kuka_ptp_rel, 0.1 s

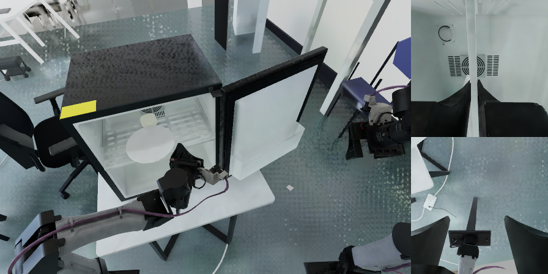R joints -12 86 110 -87 -6 -11, 277 -449 300, 47 1 -88, 0 -100 -1, 87. L joints -61 87 57 28 -49 89, 331 122 306, 98 -20 -2, -2 1 -100, 8. Camera -112 43 861, 66 0 -75, -3 -100 -3

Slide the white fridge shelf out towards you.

L: PTP_REL {A1 -1.83, A2 0.26, A3 0.19, A4 0.00, A5 -2.69, A6 -0.09}
L: GRIP(0.0)
